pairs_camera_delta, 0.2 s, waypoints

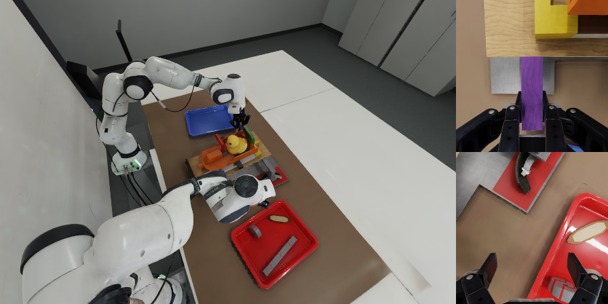R 117 218 858, 19 34 92, 85 42 -33, 88. L 84 -142 1183, 16 71 68, -89 40 -21, 25. Camera 951, 0 -61 -79

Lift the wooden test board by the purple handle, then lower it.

R: position x=+0 y=+0 z=+0 rotation rx=+0.0 ry=-0.1 rz=-0.1 | L: grip=+32
